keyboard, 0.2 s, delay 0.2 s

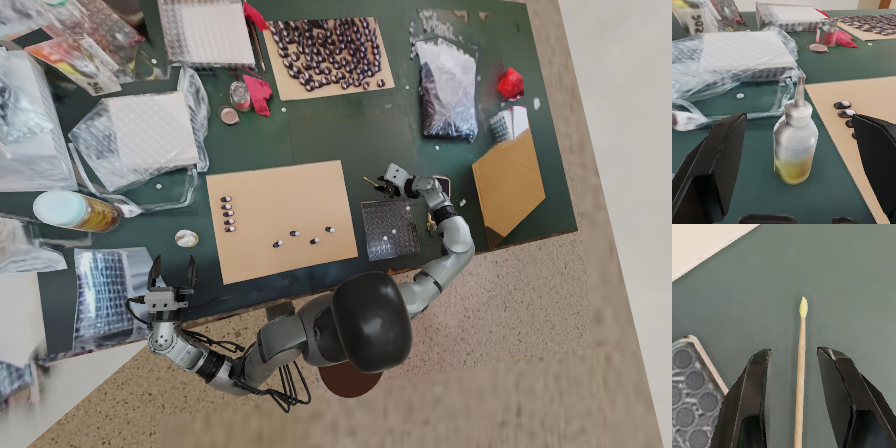R 380 807 222, -51 83 24, 42 -1 91, 25. L -173 728 -15, 3 14 99, 100 -2 -3, 61. Camera 847, 28 95 10, 96 -28 0

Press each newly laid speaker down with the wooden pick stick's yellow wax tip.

R> d2 f5 w1 e1 j1
